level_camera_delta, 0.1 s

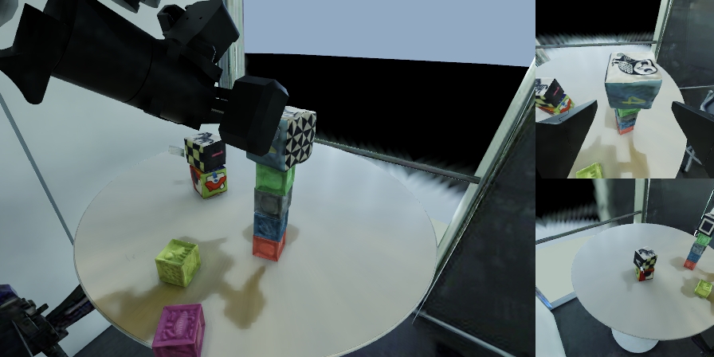R -26 95 304, 55 50 66, 77 0 -64, 86. Camera 388, 1 49 87, 100 -3 0

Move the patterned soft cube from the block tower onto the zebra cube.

R506504508500499500501
